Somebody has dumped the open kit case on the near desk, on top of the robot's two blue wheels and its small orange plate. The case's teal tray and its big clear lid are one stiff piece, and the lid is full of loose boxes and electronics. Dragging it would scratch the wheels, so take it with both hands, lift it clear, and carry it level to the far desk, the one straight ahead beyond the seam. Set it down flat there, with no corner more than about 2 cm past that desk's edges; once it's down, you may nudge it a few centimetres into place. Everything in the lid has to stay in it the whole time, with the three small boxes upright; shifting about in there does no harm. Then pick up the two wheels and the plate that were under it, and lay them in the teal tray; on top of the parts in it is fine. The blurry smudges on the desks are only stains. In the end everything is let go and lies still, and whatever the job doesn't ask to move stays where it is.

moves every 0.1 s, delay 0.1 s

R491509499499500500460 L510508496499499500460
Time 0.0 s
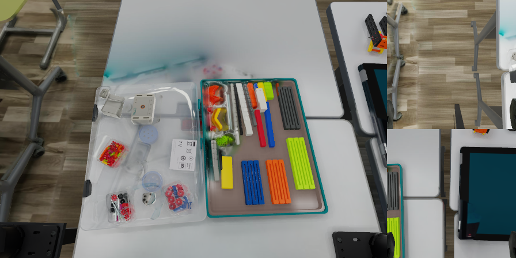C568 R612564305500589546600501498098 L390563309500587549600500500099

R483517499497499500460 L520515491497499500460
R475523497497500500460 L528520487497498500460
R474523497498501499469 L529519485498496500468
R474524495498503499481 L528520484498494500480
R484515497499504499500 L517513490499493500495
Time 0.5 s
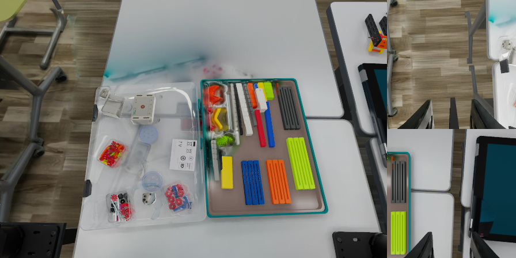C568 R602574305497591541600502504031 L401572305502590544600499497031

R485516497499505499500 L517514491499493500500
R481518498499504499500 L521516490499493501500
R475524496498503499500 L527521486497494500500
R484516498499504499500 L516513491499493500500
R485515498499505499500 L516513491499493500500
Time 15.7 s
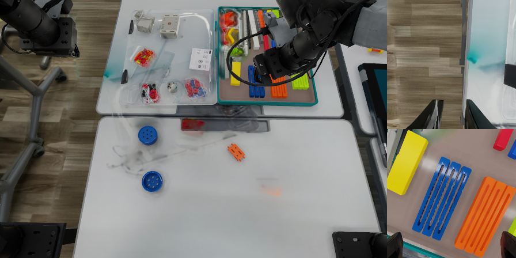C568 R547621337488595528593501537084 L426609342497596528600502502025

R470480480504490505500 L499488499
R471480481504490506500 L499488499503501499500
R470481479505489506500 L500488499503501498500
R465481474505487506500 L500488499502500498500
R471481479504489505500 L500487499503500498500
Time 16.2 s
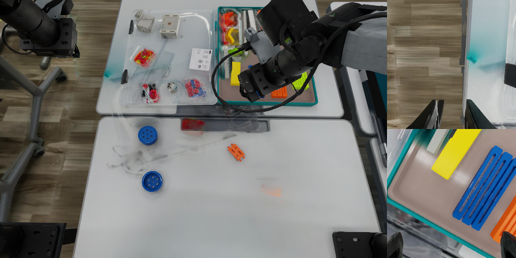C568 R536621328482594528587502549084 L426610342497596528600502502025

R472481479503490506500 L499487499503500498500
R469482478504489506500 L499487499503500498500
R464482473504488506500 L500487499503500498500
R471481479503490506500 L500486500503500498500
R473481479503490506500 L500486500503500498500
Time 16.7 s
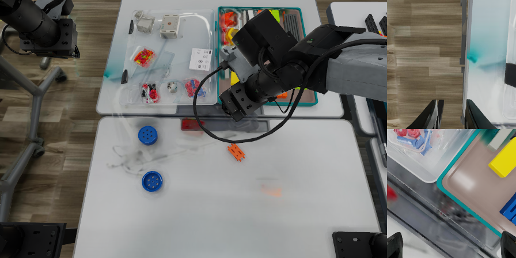C568 R524622318477594527579502561084 L426610342497596527600502502025

R470481477504490506500 L500486500503500498500
R464482472504488506500 L500486500503500498500
R472482479503490505500 L500486500503500498500
R474482480503491505500 L500487500
R471483478503490506500 L499491500
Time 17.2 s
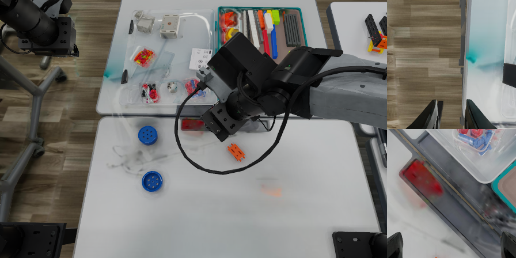C568 R513621308472593525571502571084 L426608342498596529600501502025

R464483474504488506500 L500496500
R472484479503490505500
R472485480502490505500
R468486479503490505500
R461486475503488505500
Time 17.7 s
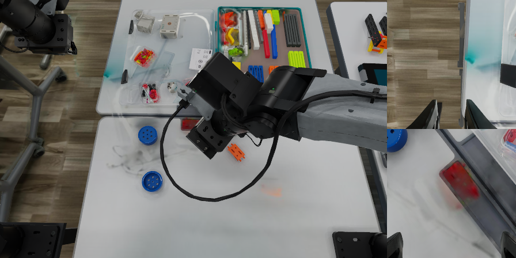C568 R504621299467592523562502579084 L426607342499595530600500502025

R468486482503490505500
R467485485503490505500
R463483483503489506500
R456483477503487506500
R464484482503490506500
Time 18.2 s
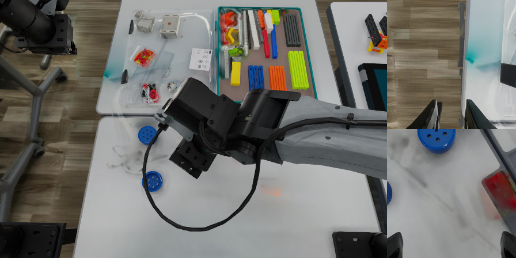C568 R494621289464591520551502586084 L426607342499595530600500502025

R465484483503490506500
R462484481503489506500
R456484476503487507500
R465484481503490506500
R468493484502491506500
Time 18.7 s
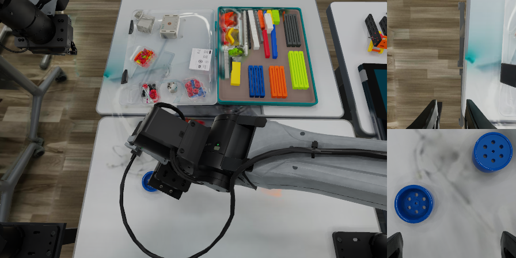C568 R482622279460590516539501592084 L426607342499595530600500502025

R468501485502491506500
R471502487502492505500
R479506489501494504500
R483505496501496505500
R487507499501497504500
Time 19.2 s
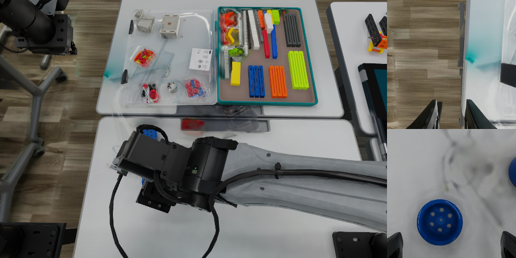C568 R475627274456589515532500595084 L426607342499595530600500502025

R494512497
R498515495
R498512495
R497509496
R497507496
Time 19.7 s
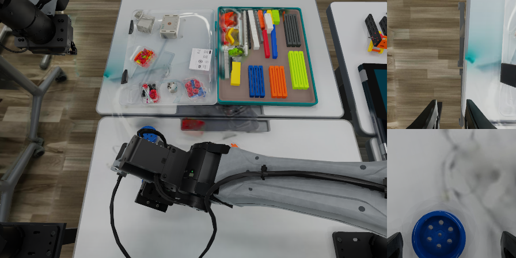C568 R473632274454588515531500595084 L426607342499595530600500502025

R497508496
R497508496
R497507496
R498504496
R497501496
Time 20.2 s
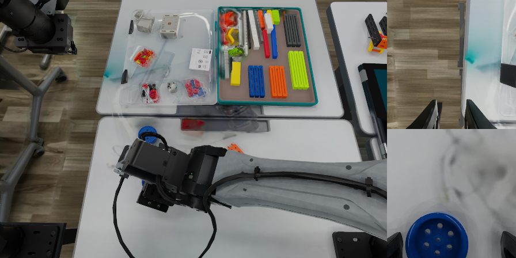C568 R473636274454588515531500595084 L426606342499595530600500502025

R497499496
R496498496
R496498496
R496498497
R496498497
R496498496
R496498496
R496498497
R496498496
R496498496
R496498496
R495498491
R493498485
R493498487499498501460
R495498493499500501460
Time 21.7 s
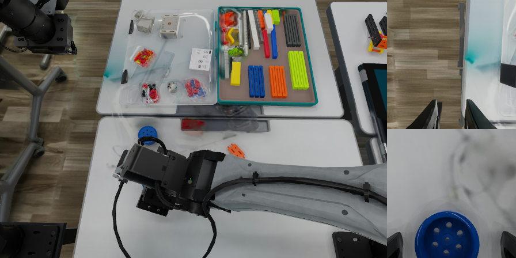C568 R473636271454588514529500596074 L426606342499595530600500502025

R497498499499501501460
R497498500499501501460
R497498500499501501460
R497498500499501501460
R497498500
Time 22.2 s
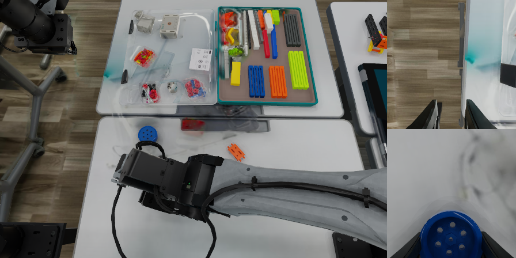C568 R472636270454588514528500596048 L426606342499595530600500502025

R495485501
R493472502
R489450505
R483429509501501505490
R489433521502504508490
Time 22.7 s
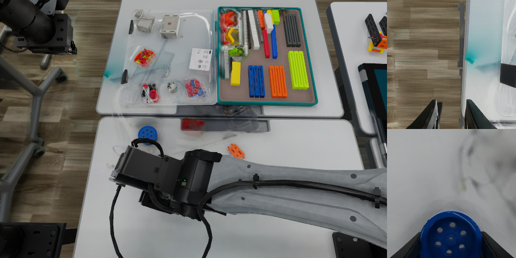C568 R474632270460591512529500596047 L426606342499595530600500502025

R501446531502507509490
R514458538502510507490
R521464543502511506490
R525469541501511505490
R529477539501511504490
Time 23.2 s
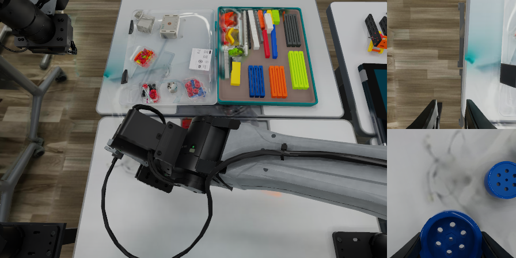C568 R476621281457589517537500593047 L426606342499595530600500502025

R522481528501508503490
R521481527501507503490
R522479530502508504490
R527478537502510504490
R520478530502507505490
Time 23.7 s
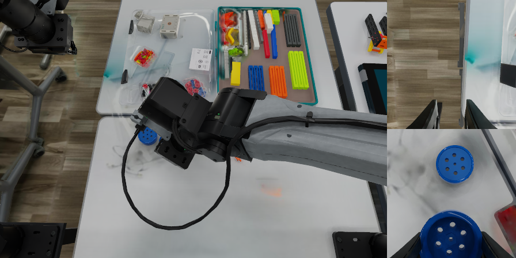C568 R486621293461590521548500588047 L426606342499595530600500502025

R519478529503507505490
R521479530503507505490
R527479536502509504490
R521479529502507504490
R521479528503506504490
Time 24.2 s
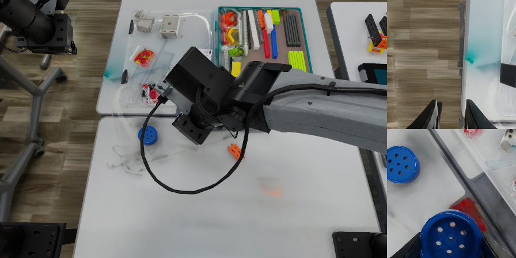C568 R495621306463589526558500581047 L426606342499595530600500502025

R522479528503506504490
R527479535503508504490
R520479528503506504490
R520479527503505504490
R521479529503506504490
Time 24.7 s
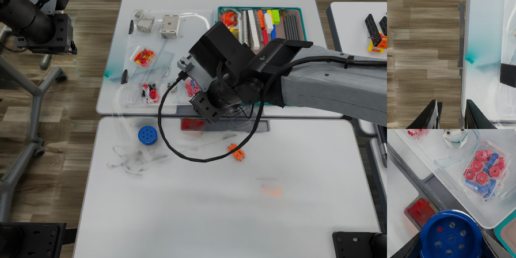C568 R504621317467589530567500574047 L426606342499595530600500502025

R525479536503507504490
R519479529503505504490
R517479529504505504490
R517478531504505504490
R521478539504507504490
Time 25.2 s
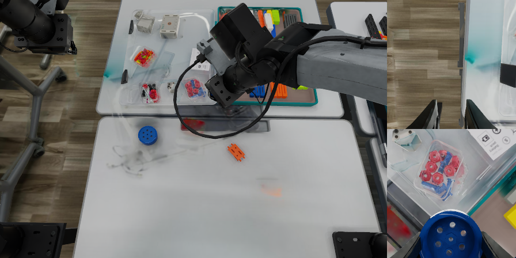C568 R513621327470589533574500567047 L426606342499595530600500502025

R515479533504505504490
R515483532503505503490
R517488532501505502490
R523488539501507502490
R518487532502505502490
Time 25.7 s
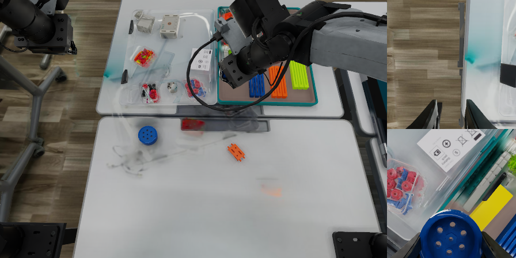C568 R522619339473589538581500559047 L426606342499595530600500502025

R517486531503505502490
R517486532503505502490
R523486539503507502490
R520487532502505502490
R520489532502506502490
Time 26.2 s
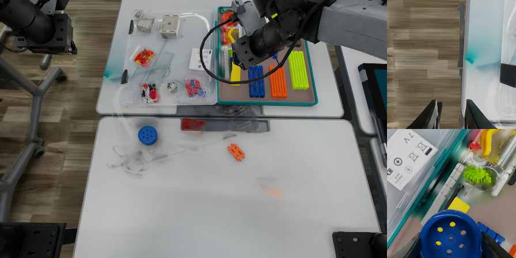C568 R531619351477588540587500550047 L426606342499595530600500502025

R519491533502507502490
R521492535503508502490
R520501529502506501490
R515508523502504501490
R507505516502502502490
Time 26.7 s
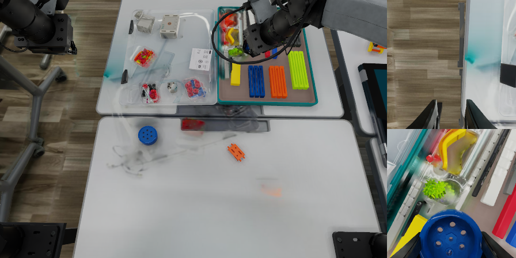C568 R538622361481589542591500542047 L426606342499595530600500502025

R503505512503501502490
R503505509503500502490
R504510505
R506515501
R507514501
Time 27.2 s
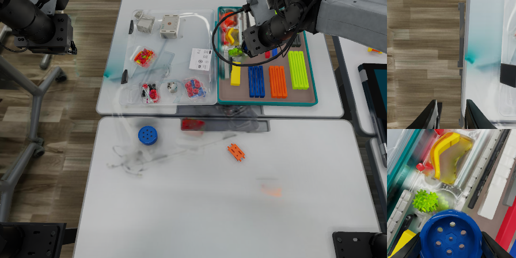C568 R538626364480587545591500542047 L426606342499595530600500502025

R506512501
R506510501
R506510502
R506510501
R506511501
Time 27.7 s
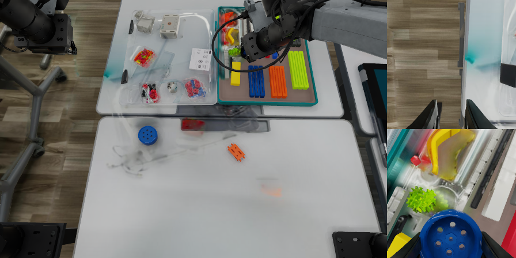C568 R538630364480587544591500542047 L426606342499595530600500502025

R506508501
R506505502
R506502502
R506501502
R506500502
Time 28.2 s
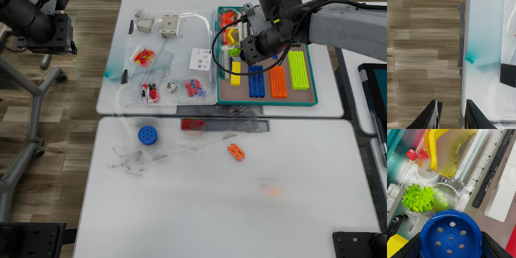C568 R538633364480588544591500542047 L426606342499595530600500502025

R506500502
R506500502
R506500503
R506500503
R506500503
R506500503
R506500503
R505500502
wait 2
R498500499
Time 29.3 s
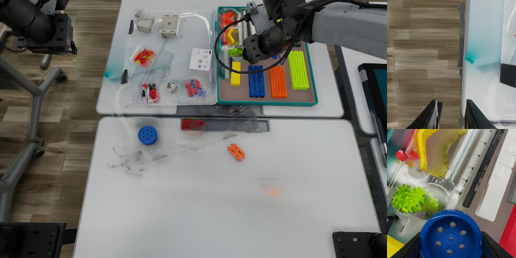C568 R540633364480587544591500541047 L426606342499595530600500502025

R498500499
R498500499
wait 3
R499500499500500500522
R499500499500500500522
R499500499500500500518
hold
hold
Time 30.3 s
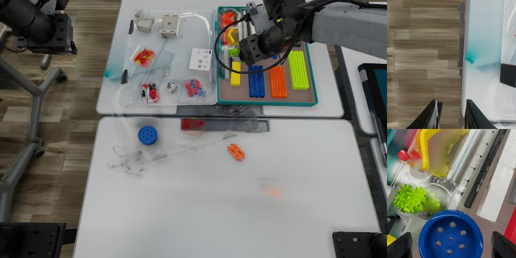C568 R540633364480587544591500541068 L426606342499595530600500502025

hold
R500487499
R500475498
R498453496
R493428500504500502500
R491429507508500504516
R480433503511497505516
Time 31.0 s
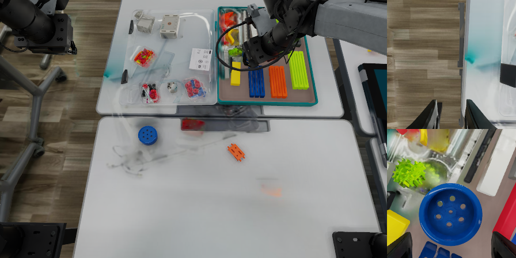C568 R542630360484592536591500541072 L426606342499595530600500502025

R471447489509494504508
R465458480506491503500
R462466474505491503500
R465473472504491502500
R466479470503491502500
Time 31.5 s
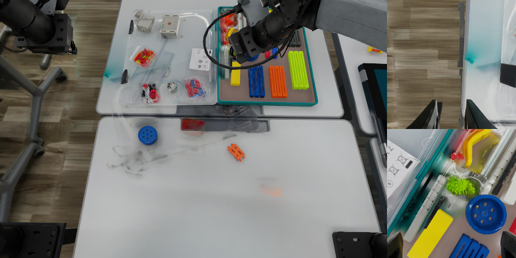C568 R531619355477589540587500549084 L426606342499595530600500502025

R465482470503491502500
R465481471504491502500
R465480471504491503500
R465478472504492503500
R466479472504492503500
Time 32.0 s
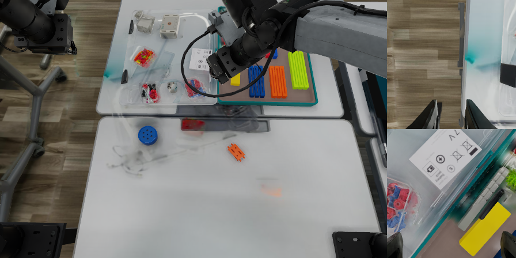C568 R517620342473590535580500561084 L426606342499595530600500502025

R466479472504492503500
R466480471504492503500
R465480472504492503500
R466480472503492503500
R466481473503493503500
